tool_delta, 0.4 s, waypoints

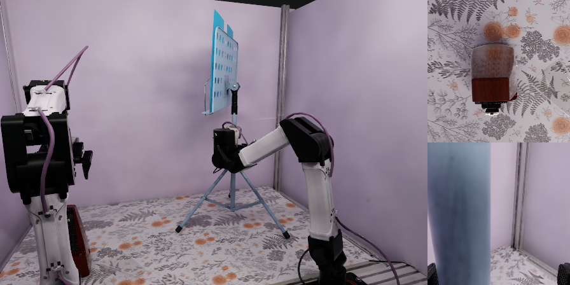R 95 231 1028, 40 1 92, 92 -1 -40, 61. L -407 240 714, -10 94 32, 96 0 29, 93. Camera 531, 0 20 98, 100 0 0

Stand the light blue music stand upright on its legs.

R497489505503499498496 L499500501500500500501
